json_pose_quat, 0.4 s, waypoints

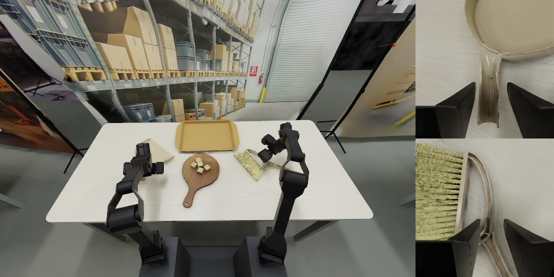R 478 -328 64, 30 21 -93, 59 -81 0, 28. L 369 361 82, 41 40 -82, 22 -91 -34, 38. Camera -99 7 836, 68 1 -74, 0 -100 -2
{"right": {"position": [0.478, -0.328, 0.064], "rotation": [0.056, -0.934, -0.303, -0.178], "gripper": 0.028}, "left": {"position": [0.369, 0.361, 0.082], "rotation": [0.196, -0.951, -0.070, -0.228], "gripper": 0.038}}

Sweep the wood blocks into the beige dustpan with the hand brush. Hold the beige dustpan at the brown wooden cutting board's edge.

{"right": {"position": [0.494, -0.315, 0.020], "rotation": [0.056, -0.935, -0.301, -0.179], "gripper": 0.029}, "left": {"position": [0.392, 0.386, 0.031], "gripper": 0.046}}
